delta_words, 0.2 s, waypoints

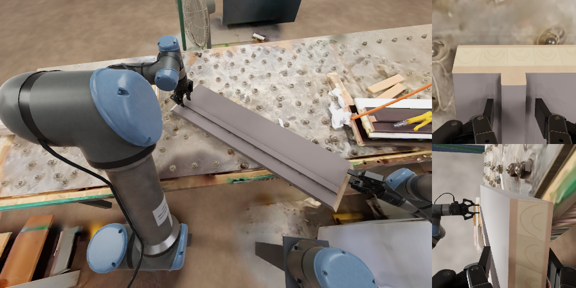R 508 724 221, -79 21 57, 17 98 -13, 56. L -183 697 606, 0 100 1, 58 -1 81, 46. Camera 766, -3 89 46, 100 4 0

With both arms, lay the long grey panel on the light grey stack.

R left 8 down 2 away 6 tipaway 0 close 1 L right 1 down 5 near 2 tipaway 0 open 1
